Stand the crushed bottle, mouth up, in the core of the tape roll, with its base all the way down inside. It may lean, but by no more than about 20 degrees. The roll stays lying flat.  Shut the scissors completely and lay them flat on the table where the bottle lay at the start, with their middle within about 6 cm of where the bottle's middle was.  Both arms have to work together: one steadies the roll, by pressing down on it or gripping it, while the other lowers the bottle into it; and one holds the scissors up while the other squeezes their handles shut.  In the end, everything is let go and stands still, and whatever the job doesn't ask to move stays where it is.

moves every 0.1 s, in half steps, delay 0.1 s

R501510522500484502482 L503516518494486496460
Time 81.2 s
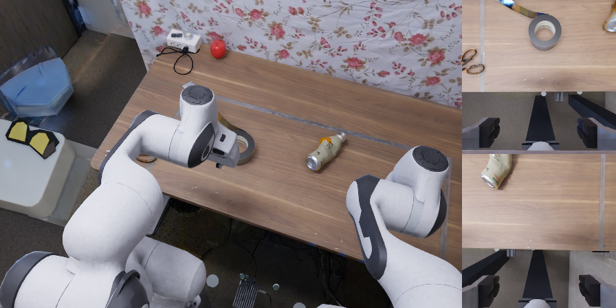C560 R596736343500600498595499470080e560648235 L477735381499600499594501466079e441649273

R503520546500468506484 L508530536488470493460
R504530564499462508500 L511540551483466491460
R506530564499462510507 L513538551484466493460
R504524558501462508500 L513532545486466493480
R504522556501462508500 L511534545486466493500
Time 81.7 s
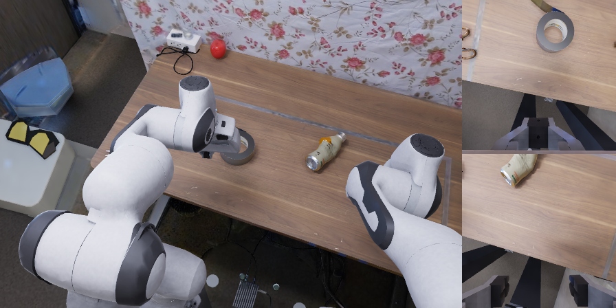C560 R597742354496600497600504500060e568643251 L479743390506599488599493492000e447643291

R504526558499462508500 L513538547485466491500
R504526560499462508500 L513538547483466491500
R504526560501462508500 L513536547483466491500
R504526558501462508500 L511534547485466491500
R504526558499462508500 L513534545485466491500
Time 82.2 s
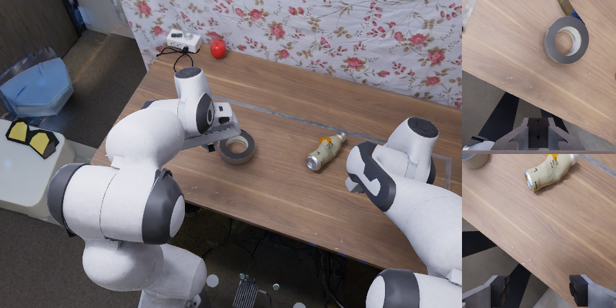C560 R597748368491599495593510535060e574642269 L482752401519596478596487525000e452642311

R506526558499462508500 L511536545486466493500
R504524558499462508500 L513536547484466493500
R504524556499462508500 L513536549485466491500
R504526558499462508500 L513534547485466491500
R504526558499462510500 L511536545483466491500
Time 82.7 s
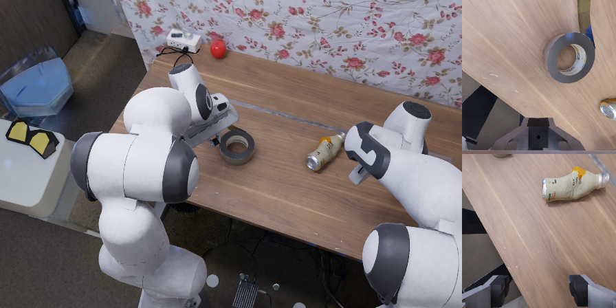C560 R598754383488599490574516565060e576645287 L485762413533591473582487556000e456645329

R504526558499462508500 L511536545483468491500
R504524558499462508500 L511536547485468491500
R504526558503464510500 L511536547486466493500
R504526558505464514500 L513534547485466491500
R506526556505464514500 L513536547483466491500
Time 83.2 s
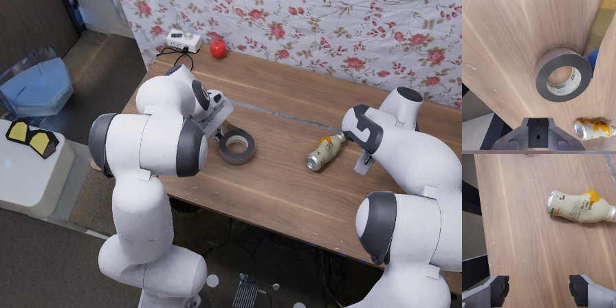C560 R599761397484598486546520586060e578652304 L487771424548584474559491580000e459652344

R504526558505464512500 L511536547483466491500
R504526558505464512500 L513536547485466491500
R504526558505464514500 L513536547485466491500
R504526558503464514500 L508522528492480495500
R504526560505464514500 L503506512
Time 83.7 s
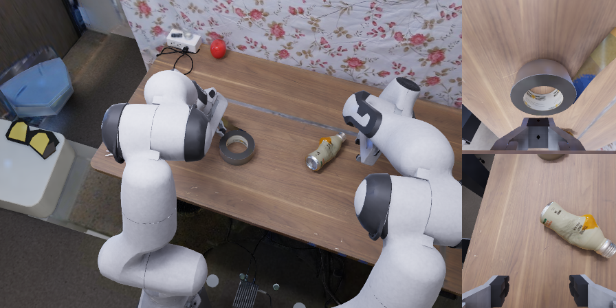C560 R600767411479597485513518598060e582661317 L490780435561577479533500595000e460660356

R502526558505462512500 L502494500
R504526558505464512500
R506526556505464512500
R506526558505464514500
R506526556505462512500
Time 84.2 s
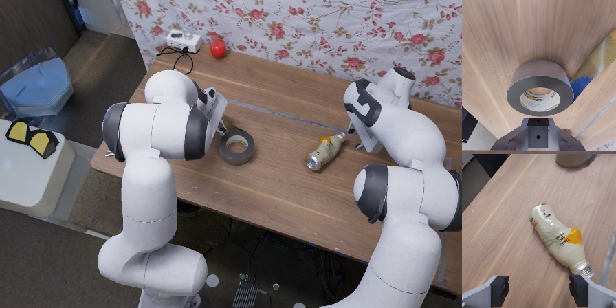C560 R600774425474595482478512597060e587674328 L490780435561576480532500595000e460661357

R506526558503462512500
R502516536500478506500
R504514532500482506500
R504510530504478508500
R502516536502478508500
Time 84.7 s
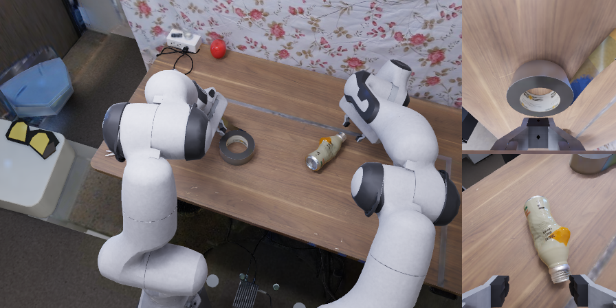C560 R601779435472593478453507588060e591689337 L490780435561577480532500595000e460661357

R503516522500488504500
R501510518500490504500
R501502518502488504500
R503508518502488504500
R503514516500490502500
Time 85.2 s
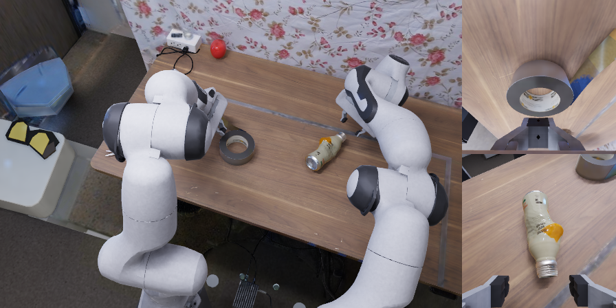C560 R602781441470592476442502581060e592701341 L490780435561576480532500595000e460661357

R501508514500492502500
R501506514500492502500
R501508514502490504500
R501508510500492502500
R500504506
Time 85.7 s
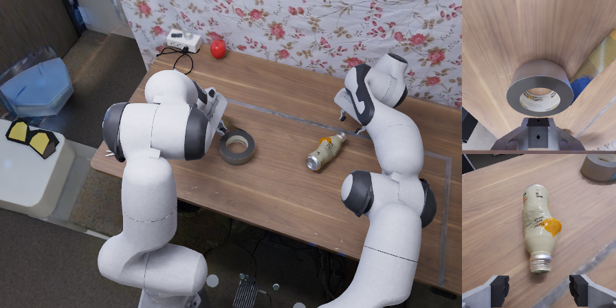C560 R602783444470592475436500576060e592712343 L490780435561576480532500595000e460661357

hold
Re500490500
Re502490498
Re502490498
R492528493e504470496 L500522502
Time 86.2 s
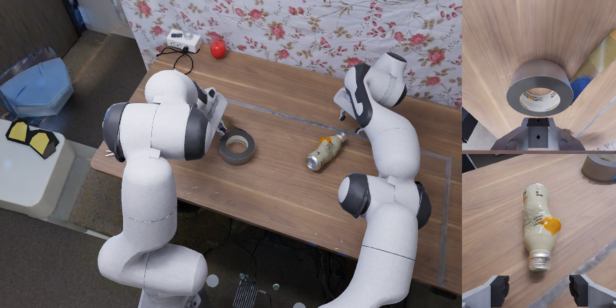C560 R602783445470592474435500576060e591716344 L490780435561576480532500595000e460661357

R487550487500502500500e504460494 L502538502
R483556487 L502546504
R490526493 L502524504
R494512496 L500516504
R494514496 L498520500
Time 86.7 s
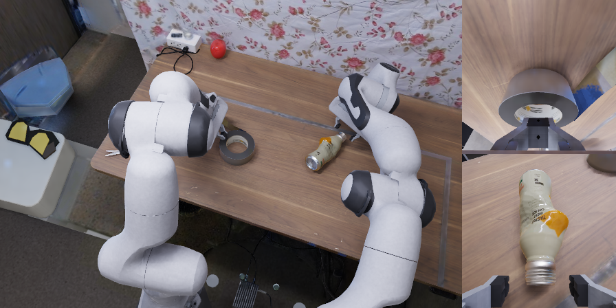C560 R599792443470592474435501576060e591712343 L490788436561577480532500595000e461665361

R492522495 L500528500
R494518496 L500522502
R496510498 L500510502
R496510498 L500506500
R494514496 L500508500
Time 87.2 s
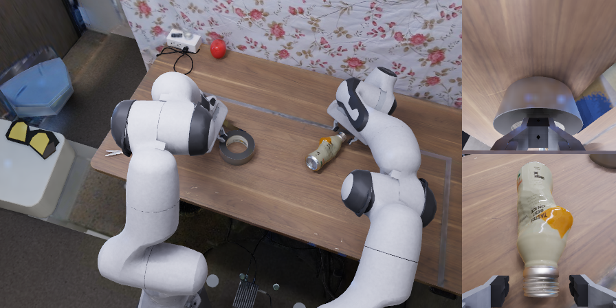C560 R598796442470592474436501576060e591711343 L490793436561576480532500595000e461667364

R494514496 L500510500
R494512498 L500510500
R496506500 L500506500
R496502500 L500506500
L500506500
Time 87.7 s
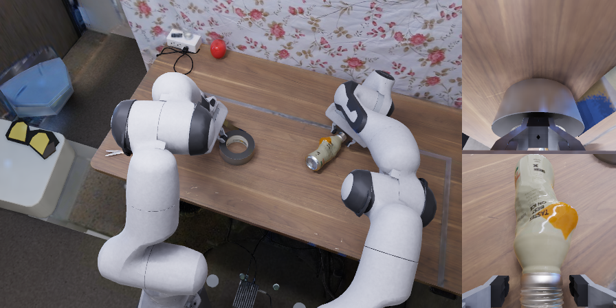C560 R597799441470592474436501576060e591711343 L490793436561576480532500595000e461668364

L500506500
L500506500
L500506500
L500506500
L500506500
L500506500
R500500500500502500460 L500506500
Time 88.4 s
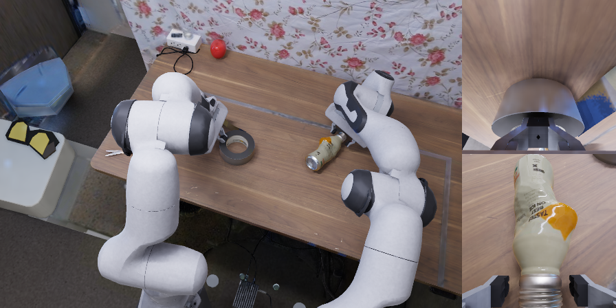C560 R597799441470592474436500576060e591710343 L490793436561576480532500595000e461668364

R500500500500502500460 L500506500
R502500500500500500460 L500506500
R502500500500500500465 L500506500
R502500500500500500465 L500506500
R500500500500500500466 L500506500
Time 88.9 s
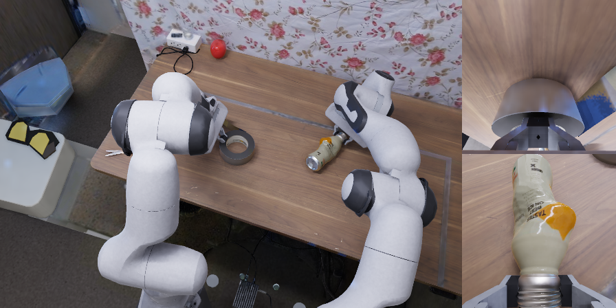C560 R597799441470592475436500577035e591710343 L490793436561576480532500595000e461668364

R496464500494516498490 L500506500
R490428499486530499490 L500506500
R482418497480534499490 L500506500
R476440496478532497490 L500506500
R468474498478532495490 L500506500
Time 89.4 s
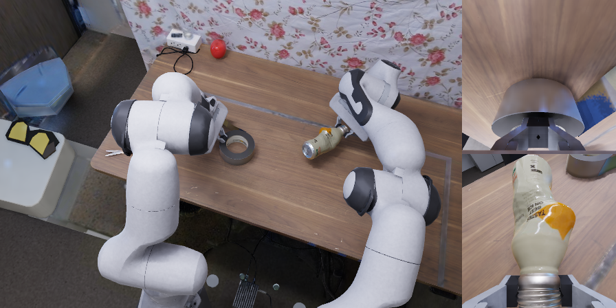C560 R595786440466589472453510588036e591706342 L490793436561576480532500595000e461668364

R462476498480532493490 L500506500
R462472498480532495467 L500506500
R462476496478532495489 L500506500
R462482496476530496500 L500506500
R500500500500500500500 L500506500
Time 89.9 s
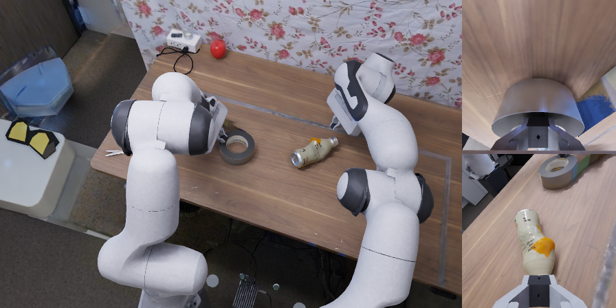C560 R585779439460585465481530594000e588707343 L490793436561576480532500595000e461668364

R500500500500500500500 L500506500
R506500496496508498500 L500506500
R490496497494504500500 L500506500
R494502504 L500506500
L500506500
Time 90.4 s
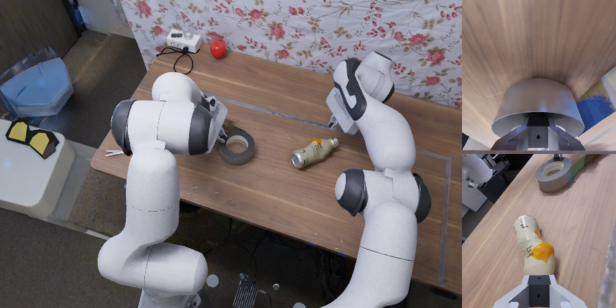C560 R584778439459584464484532593000e587709344 L490793436561576480532500595000e461668364

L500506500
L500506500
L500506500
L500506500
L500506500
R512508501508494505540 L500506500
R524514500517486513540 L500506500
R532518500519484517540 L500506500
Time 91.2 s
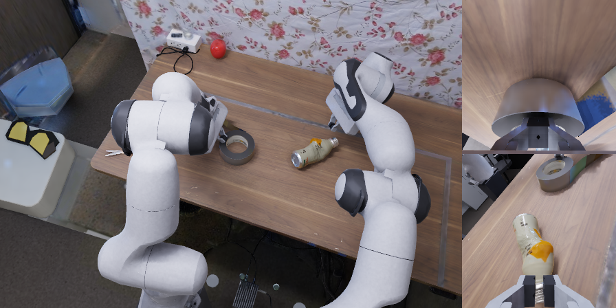C560 R585780440459584465480528594018e588709344 L490793436561576480532500595000e461668364

R530516498519484517532 L500506500
R524514502519484515518 L500506500
R522518503519484515509 L500506500
R526516500519484517500 L500506500
R528516502519484517500 L500506500
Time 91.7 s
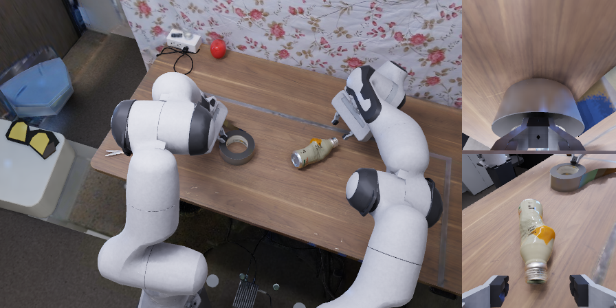C560 R593784440452583473463509592061e593707342 L490793436561576480532500595000e461668364

R504532496511492511500 L500506500
R479540491 L500506500
R465542490 L500506500
R478522493 L500506500
R492512495 L500506500
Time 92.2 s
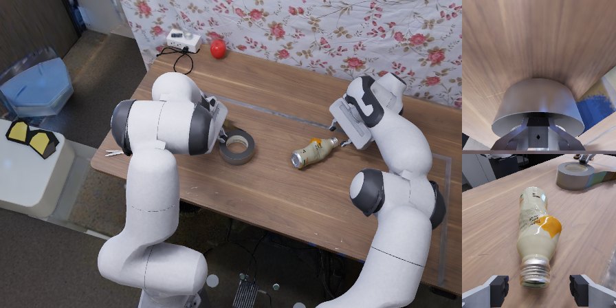C560 R591793438448582475458501591061e595708341 L490793436561576480532500595000e461668364

R492514495 L500506500
R488520493 L500506500
R490510497 L500506500
R494506498 L500506500
R494506498 L500506500
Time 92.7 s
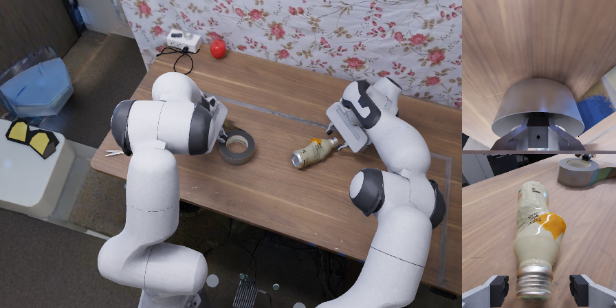C560 R589796437448582475458501591061e595707341 L490793436561576480532500595000e461668364

R492512495 L500506500
R490514497 L500506500
R492510497 L500506500
R494504498 L500506500
L500506500
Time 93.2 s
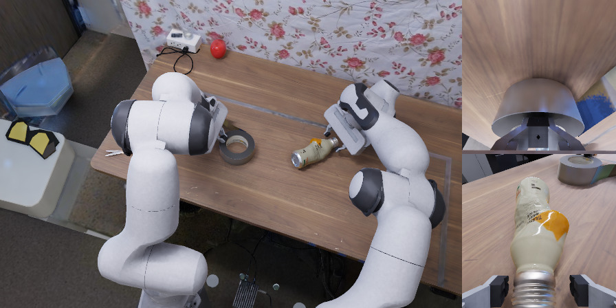C560 R588799436448582475458501591061e595707341 L490793436561576480532500595000e461668364

L500506500
L500506500
L500506500
L500506500
L500506500
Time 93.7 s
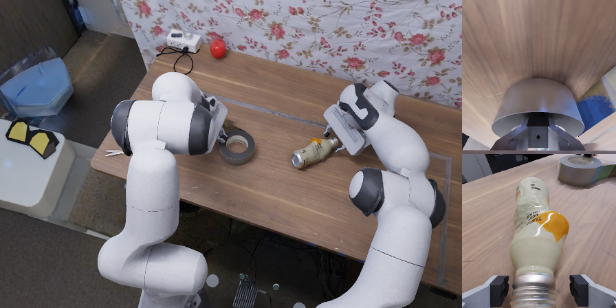C560 R588799436448582476458500591061e595706341 L490793436561576480532500595000e461668364

L500506500
R500500500500500500460 L500506500
R500500500500500500460 L500506500
R500500500500500500460 L500506500
R500500500500500500464 L500506500
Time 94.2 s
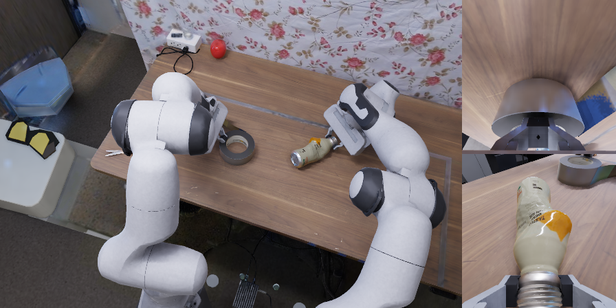C560 R588798436448582476458500591036e595706341 L490793436561576480532500595000e461668364

R500500500500500500465 L500506500
R500500500500500500465 L500506500
L500506500
L500506500
L500506500
L500506500
L500506500
L500506500
L500506500
L500506500
R496464500492512497490 L500506500
R492426499482524495490 L500506500
R482416497476528494490 L500506500
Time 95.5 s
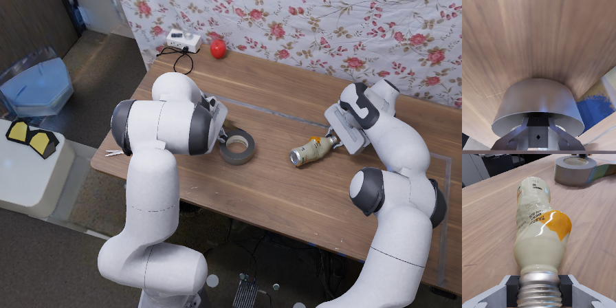C560 R587795436447582476464504593035e594705341 L490793436561576480532500595000e461668364

R474438498476528494490 L500506500
R466474498476528494490 L500506500
R466476498474528494490 L500506500
R466470498474528494490 L500506500
R464472498476528494490 L500506500
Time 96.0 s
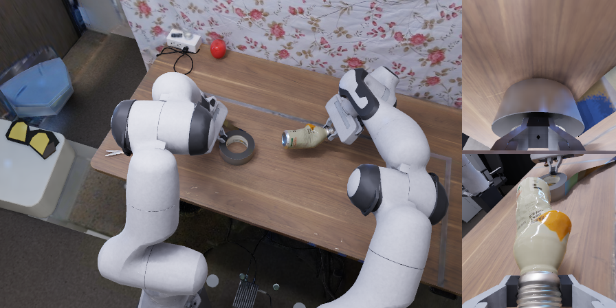C560 R580781436445579472490527596035e591698340 L490793436561576480532500595000e461668364

R462482498476528494490 L500506500
R462484496474528494490 L500506500
R462480498474526494490 L500506500
R462480498476526494490 L500506500
R462478500476528494490 L500506500
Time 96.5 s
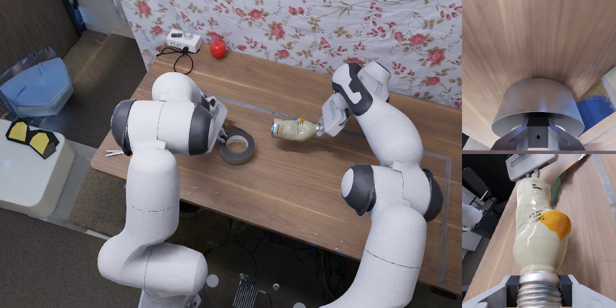C560 R571777435442575469513547588035e588697340 L490793436561576480532500595000e461668364

R462480498476528494490 L500506500
R464480496474528494490 L500506500
R462482496473526492490 L500506500
R462480498473526492490 L500506500
R462480498474526494490 L500506500
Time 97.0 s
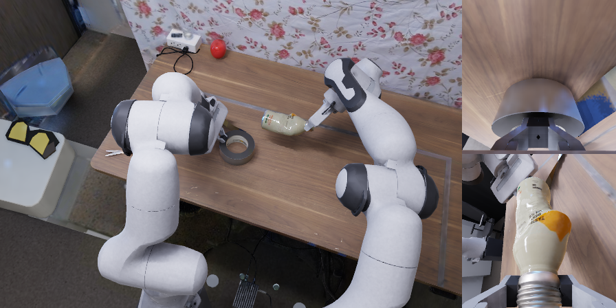C560 R560772435438571467539564566035e584694340 L490793436561576480532500595000e461668364

R462482498476528494490 L500506500
R464482498473528492490 L500506500
R462482498473526492490 L500506500
R460482499474524494490 L500506500
R464482498474526494490 L500506500
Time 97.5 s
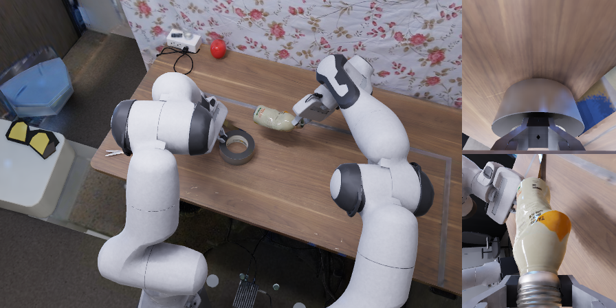C560 R550767435434568466557574537035e580692340 L490793436561576480532500595000e461668364

R464482498473526492490 L500506500
R462480496473524492490 L500506500
R460482499473524492490 L500506500
R464484498471524492490 L500506500
R466484498471524492490 L500506500
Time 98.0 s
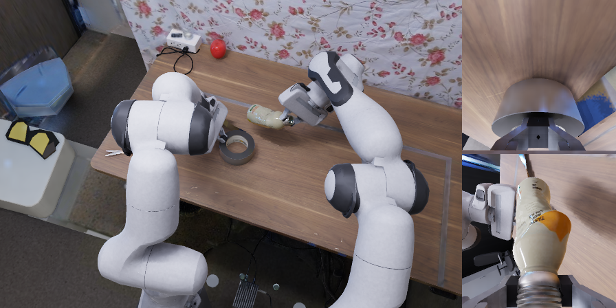C560 R541763435431564466567574504035e576690340 L490793436561576480532500595000e461668364

R464482498471524492490 L500506500
R462482498471524492490 L500506500
R464482498471524492490 L500506500
R466484498471522492490 L500506500
R466486498471522492490 L500506500
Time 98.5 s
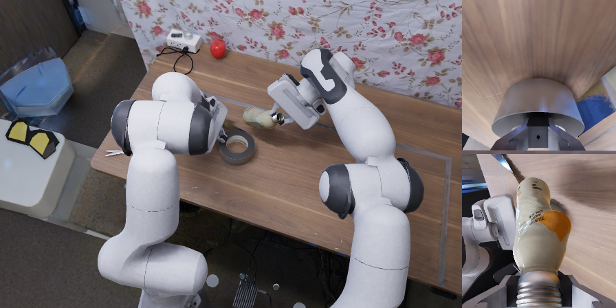C560 R532758435428560465569566470035e573689339 L490793436561576480532500595000e461668364

R464484498469522492490 L500506500
R464484498469522492490 L500506500
R464484498469520492490 L500506500
R464484498469520492490 L500506500
R464484498469522492490 L500506500
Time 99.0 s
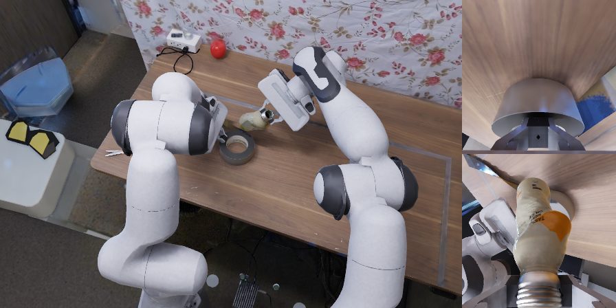C560 R523755434425556465565550443035e570689339 L490793436561576480532500595000e461668364

R466486500471522492490 L500506500
R466486500471522492490 L500506500
R464488498469520492490 L500506500
R464490498469520492490 L500506500
R468496500471520492490 L500506500
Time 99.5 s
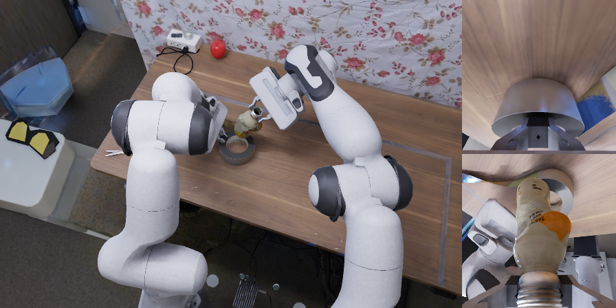C560 R513751434422551465552524418035e567688339 L490793436561576480532500595000e461668364

R472500500476518494490 L500506500
R478502499482512495490 L500506500
R482504499486508497490 L500506500
R484504501488508497490 L500506500
R486508501488508497490 L500506500
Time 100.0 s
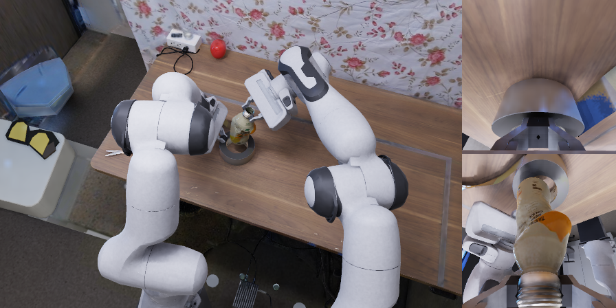C560 R508751433420549466542505410035e565688339 L490793436561576480532500595000e461668364

R486510501488508497490 L500506500
R486508501488506497490 L500506500
R488506501492504497490 L500506500
R492502502 L500506500
L500506500
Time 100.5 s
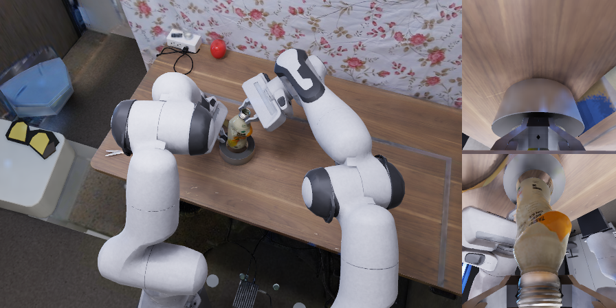C560 R505753433419548466537496407035e564689339 L490793436561576480532500595000e461668364

L500506500
L500506500
L500506500
L500506500
L500506500
L500506500
